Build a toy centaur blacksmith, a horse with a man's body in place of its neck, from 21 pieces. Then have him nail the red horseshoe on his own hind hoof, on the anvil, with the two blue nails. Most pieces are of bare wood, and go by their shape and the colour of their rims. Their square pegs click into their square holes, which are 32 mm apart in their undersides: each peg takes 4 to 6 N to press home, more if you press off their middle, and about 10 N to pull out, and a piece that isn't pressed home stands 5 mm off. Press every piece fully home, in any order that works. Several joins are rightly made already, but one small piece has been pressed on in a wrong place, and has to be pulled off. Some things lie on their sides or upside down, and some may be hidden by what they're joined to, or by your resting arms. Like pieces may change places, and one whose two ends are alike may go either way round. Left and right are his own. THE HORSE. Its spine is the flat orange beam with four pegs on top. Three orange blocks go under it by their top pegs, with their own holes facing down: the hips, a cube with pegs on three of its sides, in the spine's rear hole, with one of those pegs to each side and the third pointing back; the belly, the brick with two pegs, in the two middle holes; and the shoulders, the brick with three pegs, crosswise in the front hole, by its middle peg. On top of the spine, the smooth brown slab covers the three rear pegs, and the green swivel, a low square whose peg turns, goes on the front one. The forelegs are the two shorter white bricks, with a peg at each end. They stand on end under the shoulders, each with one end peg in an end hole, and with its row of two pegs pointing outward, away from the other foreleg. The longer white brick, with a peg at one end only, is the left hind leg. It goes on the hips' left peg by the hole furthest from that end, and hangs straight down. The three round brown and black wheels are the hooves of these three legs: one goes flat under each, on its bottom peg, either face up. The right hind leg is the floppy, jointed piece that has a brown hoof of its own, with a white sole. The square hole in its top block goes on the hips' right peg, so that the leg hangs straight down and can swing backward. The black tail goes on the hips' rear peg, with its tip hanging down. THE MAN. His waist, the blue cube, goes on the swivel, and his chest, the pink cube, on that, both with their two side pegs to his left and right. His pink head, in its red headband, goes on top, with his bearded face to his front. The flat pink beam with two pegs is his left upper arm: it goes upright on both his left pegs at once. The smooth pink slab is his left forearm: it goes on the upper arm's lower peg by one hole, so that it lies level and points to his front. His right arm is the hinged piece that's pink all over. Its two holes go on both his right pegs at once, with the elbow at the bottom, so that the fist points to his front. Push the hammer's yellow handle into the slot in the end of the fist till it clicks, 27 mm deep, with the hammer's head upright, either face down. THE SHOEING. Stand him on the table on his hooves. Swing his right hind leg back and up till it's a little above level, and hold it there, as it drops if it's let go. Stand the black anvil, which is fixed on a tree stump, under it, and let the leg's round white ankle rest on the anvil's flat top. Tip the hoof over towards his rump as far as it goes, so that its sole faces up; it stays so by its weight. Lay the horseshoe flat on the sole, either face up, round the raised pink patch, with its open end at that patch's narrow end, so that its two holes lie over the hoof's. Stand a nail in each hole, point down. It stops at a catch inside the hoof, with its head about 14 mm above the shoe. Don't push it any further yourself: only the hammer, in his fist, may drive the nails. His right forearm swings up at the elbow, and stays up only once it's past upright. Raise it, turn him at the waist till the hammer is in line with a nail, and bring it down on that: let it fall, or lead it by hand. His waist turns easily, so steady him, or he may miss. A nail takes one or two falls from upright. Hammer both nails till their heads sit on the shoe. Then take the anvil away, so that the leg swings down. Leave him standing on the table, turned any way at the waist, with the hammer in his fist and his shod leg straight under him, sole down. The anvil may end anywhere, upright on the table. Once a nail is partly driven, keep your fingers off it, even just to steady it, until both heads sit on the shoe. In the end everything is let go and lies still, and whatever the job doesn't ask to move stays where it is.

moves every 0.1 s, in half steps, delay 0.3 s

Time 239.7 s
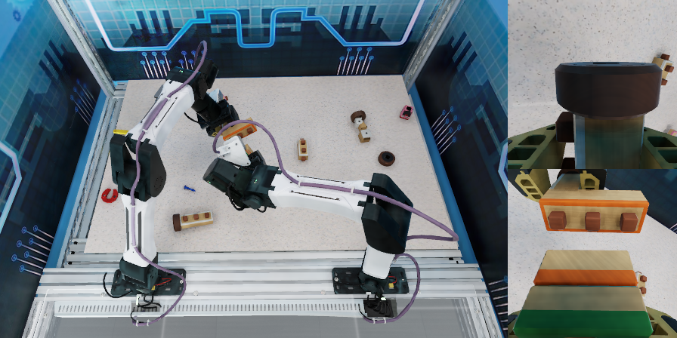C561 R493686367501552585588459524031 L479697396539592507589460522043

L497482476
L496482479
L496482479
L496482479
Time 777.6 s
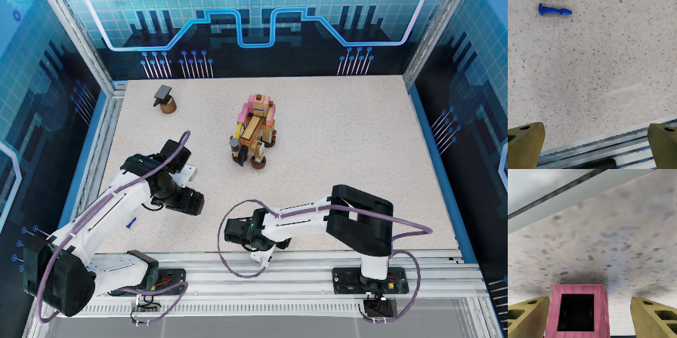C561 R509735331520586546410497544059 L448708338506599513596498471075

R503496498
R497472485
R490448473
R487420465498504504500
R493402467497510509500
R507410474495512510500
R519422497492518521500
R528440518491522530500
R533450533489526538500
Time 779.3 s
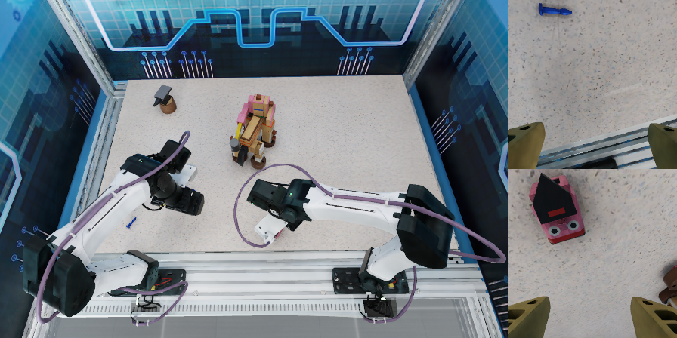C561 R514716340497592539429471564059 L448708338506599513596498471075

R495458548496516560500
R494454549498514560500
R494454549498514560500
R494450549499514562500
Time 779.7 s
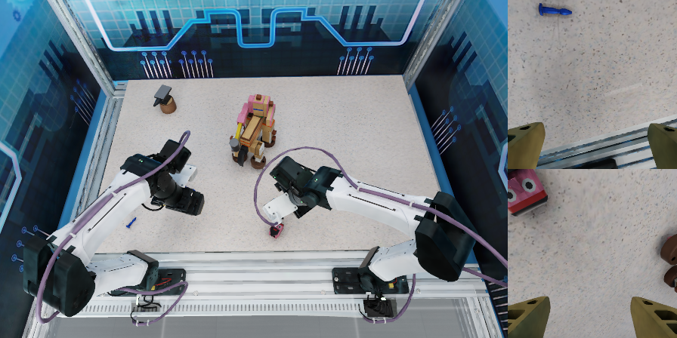C561 R519713349482591537447459574059 L448708338506599513596498471075

R492446550502514563500
R492444550502514563500
R491442553503514564500
R492440555503516564500
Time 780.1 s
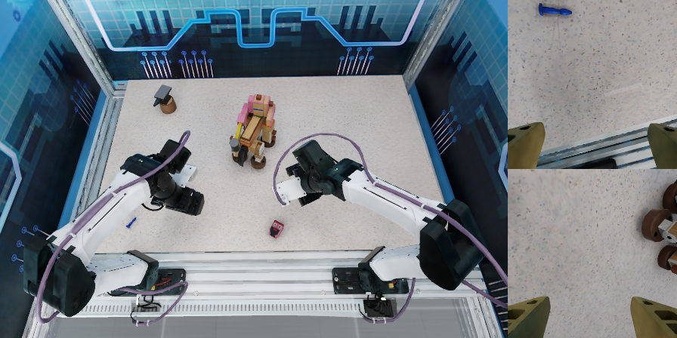C561 R522710357467587537467452581060 L448708338506599513596498471075

R494438554502518565500
R493438552502518565500
R496440553501518564500
R497446554501518564500 L527502497497502502500
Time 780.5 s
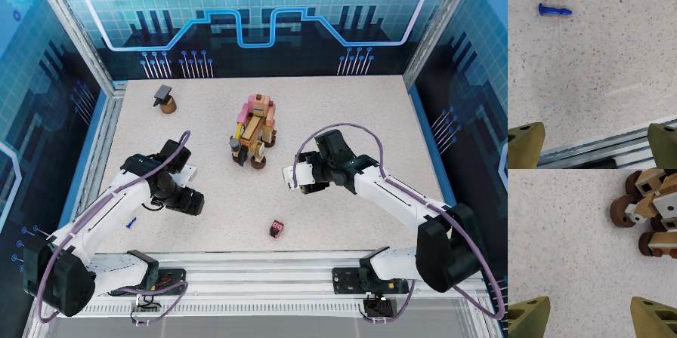C561 R526707366452578541488448585060 L448708338506599513596498471075

R500446555499518562500 L554506496493504504500
R498446549500516559500 L581506496492506505500
R499444546502514556500 L589504498492502505500
R497446540504510550500 L582500502493498504500
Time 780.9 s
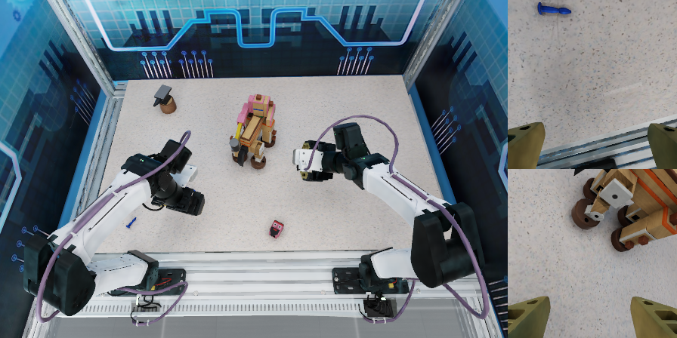C561 R529702375441565547512449585060 L449708337505599511595498470075

R499446539504510547500 L583500504494496506500
R500446538503510546500 L585502503494498506500
R505448537503512546500 L589504498493500507500
R507448536503512546500 L585506495491500508500
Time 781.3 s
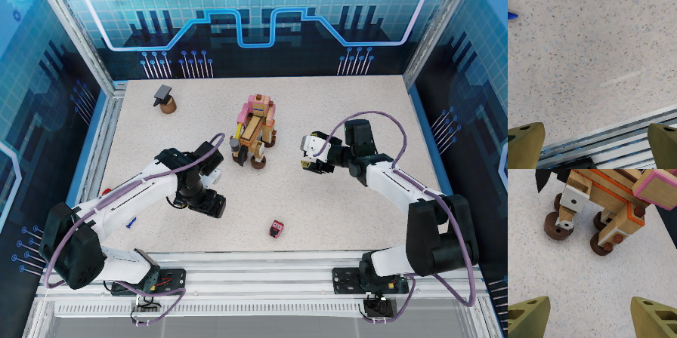C561 R532700382434554552530456584060 L463710336503600504594499465075

R508448538503512546500 L584506491488498508500
R508446538505512544500 L581506486488500510500
R509444537505512544500 L578508481484500512500
R511444536506512543500 L578508476481502512500
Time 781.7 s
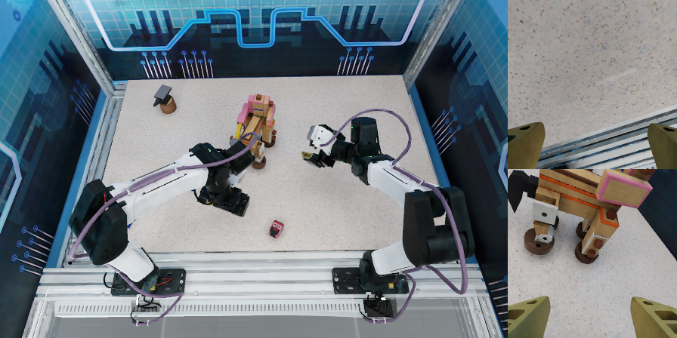C561 R534697387430544557544464582060 L479711337501600501592500462075

R512444537506510543500 L575510473481502512500
R513444539506512543500 L573510470480502513500
R514442541505512544500 L574512467481502515500
R513442535507510541500 L560512468481502515500
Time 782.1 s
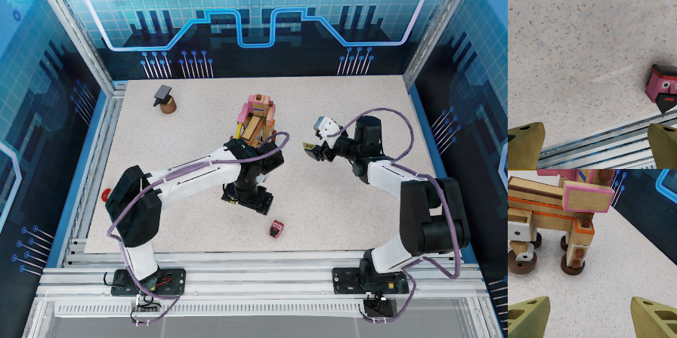C561 R536695393429533563557474578060 L494712338498600497591501460075

R495442544509508537500 L551518468481502515500
R479442552511506531500 L538520466482502516500
R472442556512506526500 L533520467484502515500
R471432552516504521500 L523518466484502515500
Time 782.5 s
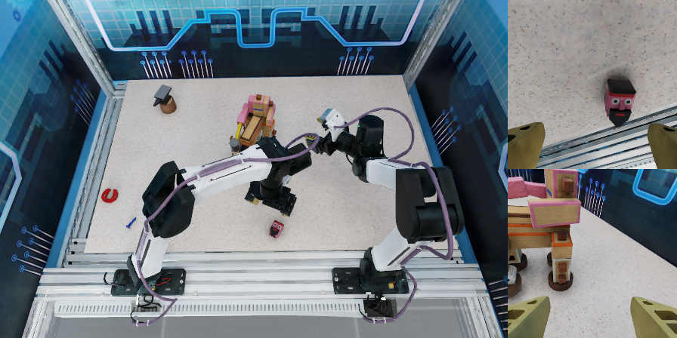C561 R539694400430524568566486573060 L509714337496600492590500457075

R474428545518504517500 L504524466487500513500
R480436539518504513500 L492528469489500512500
R479444535515502509500 L485532469490500511500
R481448529514502507500 L484536472490500511500
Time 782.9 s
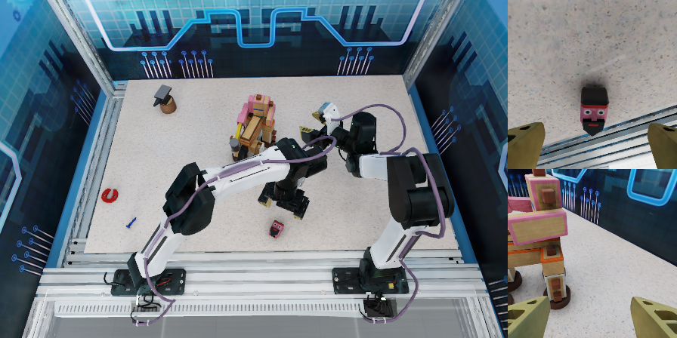C561 R535694406430519569569494572060 L517717336494599488589500455075

R484448527514502507500 L490536473492500510500
R485450524514502507500 L498532478494500506500
R485452524513502509500 L500534478495500503500
R483452525513500509500 L499538479495500503500
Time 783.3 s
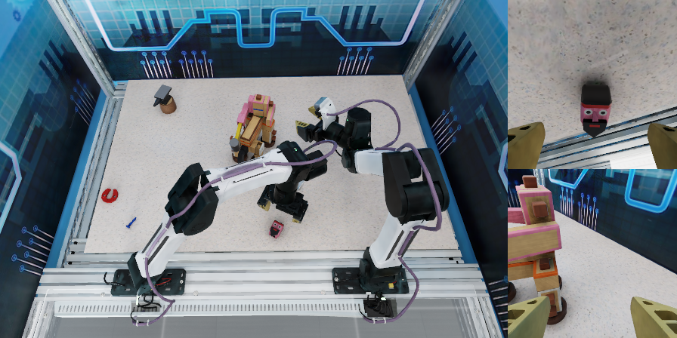C561 R532693409430517569570494572060 L515719334491599486589502455075

R487450520514500507500 L500532481495500503500
R492450517514500507500 L503522482
R496452512513502506500 L503516482
R496452512513502506500 L500516481495500503500
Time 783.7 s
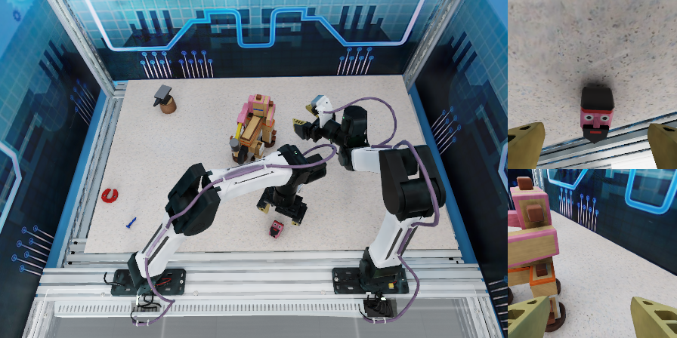C561 R530693411430517569570495571060 L515722333490598486589503455075

R496452512513500506500 L498516482496500505500
R495452510513500506500 L498516482496500505500
R495452510514500507500 L498516482496500505500
R495452510513500506500 L498516482496500505500
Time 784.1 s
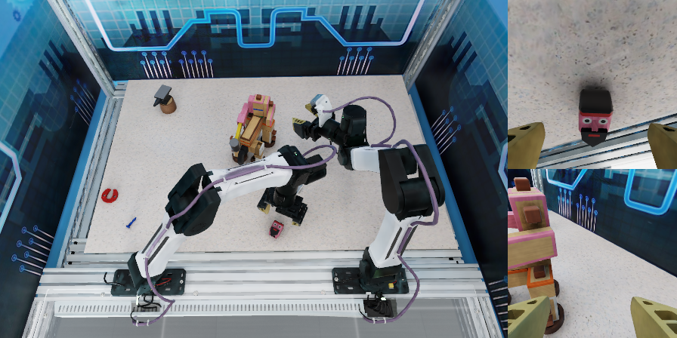C561 R530693412430517570570494571060 L515722333490599486589502455075

R495452510513500506500 L498516482496500505500
R495452510513500506500 L497516485495500503500
R495452510513500506500 L496514491
R495452510513500506500 L498510497
R495456508512500507500 L499508498
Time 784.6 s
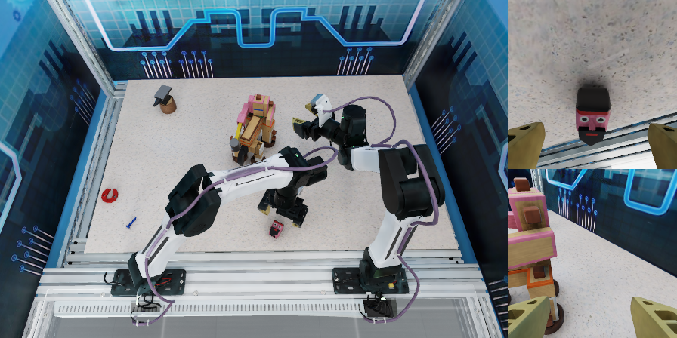C561 R530693412431517570570494571060 L515723332490598485589503455075

R498466504509500506500 L499508498
R498474501508500505500 L499508498
R498480501507500503500 L497506499
R498480501507500503500 L497506499
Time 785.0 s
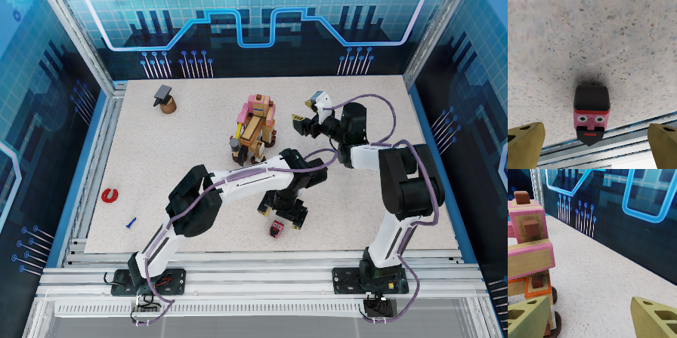C561 R530690413430514570570493571060 L515723331489598485589503455075

R500482500 L497506499
R500484500 L497506499
R500484500 L497506499
R500486500 L500506500
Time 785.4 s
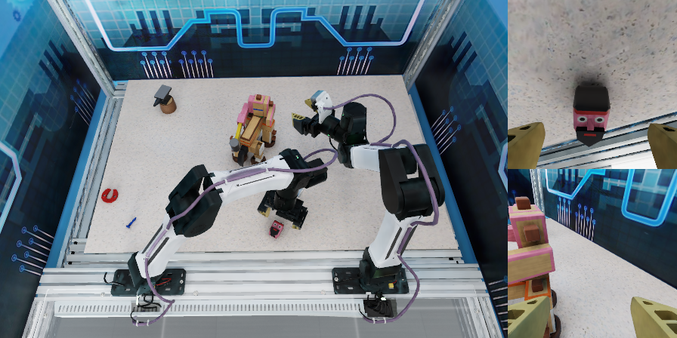C561 R530689413430513570570493571060 L515723331490598485589502455075

R500486500 L500504500
R500486500
R500486500
R500486500
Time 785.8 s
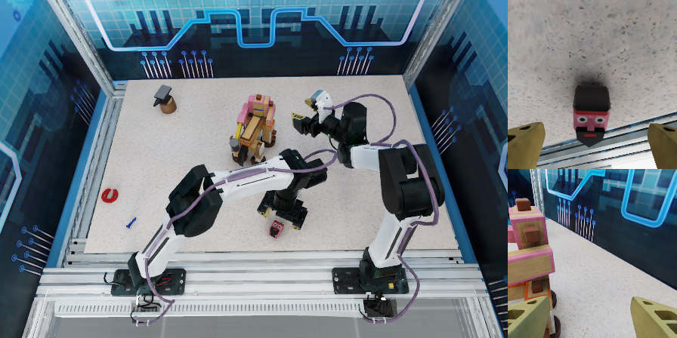C561 R530689413430512571570493571060 L515724331489598484589503455075

R500488500
R500490500
R500492500
R500492500
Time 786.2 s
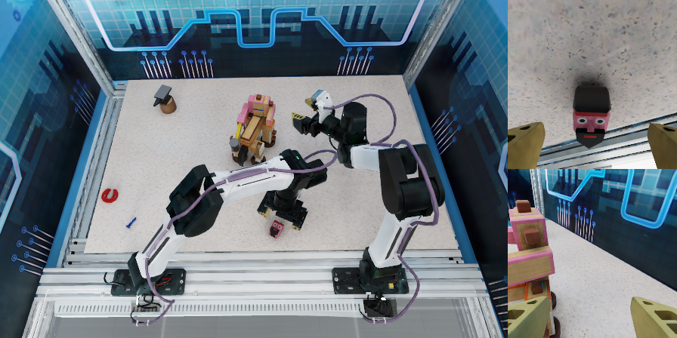C561 R530688413430512571570493571060 L515724331489598484589503455075

R500494500
R500494500 L494504499498506501500
R500494500 L490506495497514502500
R500494500 L487518491497514502500
R500494500 L488528489497512502500
R500494500 L492534491498508501500
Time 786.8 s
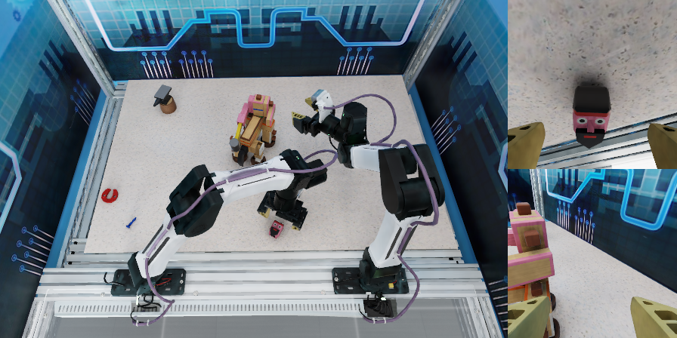C561 R530688413430511571570493571060 L515724331489598484589503455075

R500494500 L498528494501506497500
R500494500 L502524496501506497500
R500496500 L504516495501506497500
R502496499 L505512497501506497500
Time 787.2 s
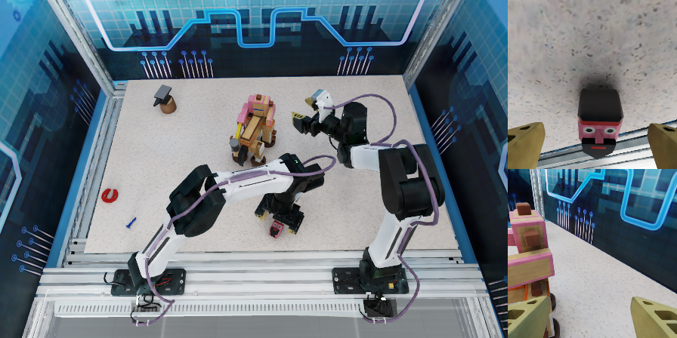C561 R530688413430511571570493571060 L513728329486597482588504452075

R502496499 L503514493501506497500
L499518491
L499520491
R501496497 L503512493
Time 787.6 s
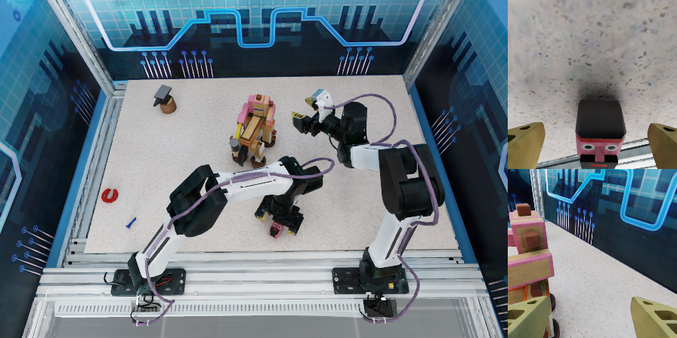C561 R530688414430511571570492571060 L513731329487598483588503452075

L504506495
L504502495
L501502494
L500502493
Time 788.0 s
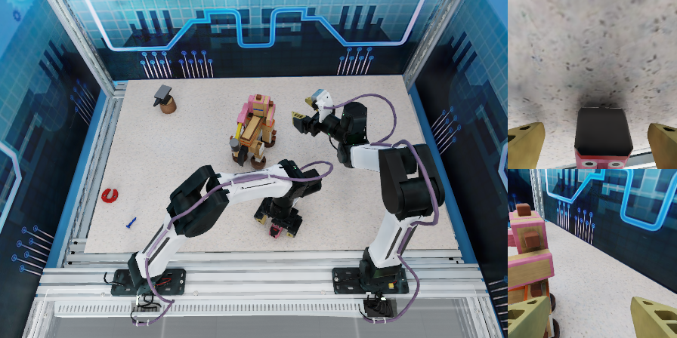C561 R530688414430511571570492571060 L512734329487598483588503452075

L500502493
L500502493
L498502494
L498502494
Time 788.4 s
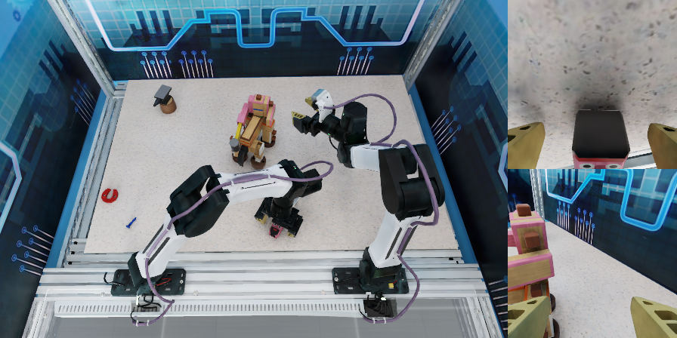C561 R530687414430511571570492571060 L513734329488598483588503452075

hold
hold
hold
R500504500
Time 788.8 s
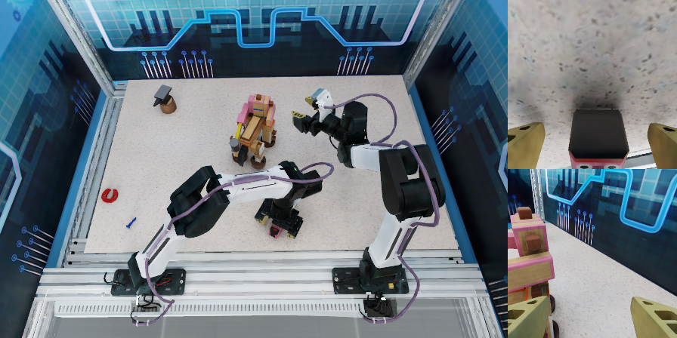C561 R530687413430510571570492571060 L513734328487598483587503451075

hold
hold
hold
hold
hold
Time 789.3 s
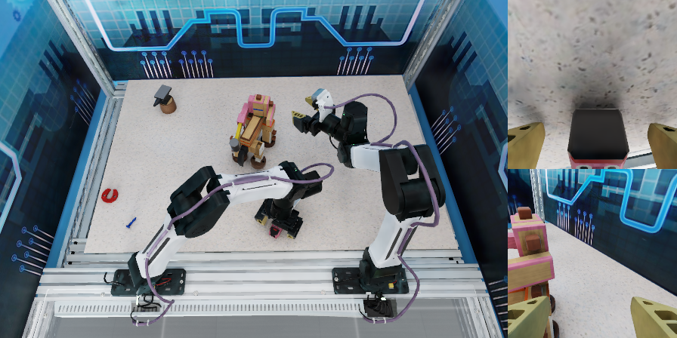C561 R530687413430510571570492571060 L513734328487598483587503450075

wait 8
L500498500500500500460
L500498500500500500460
L501498502500500500462
L500498500500500500482
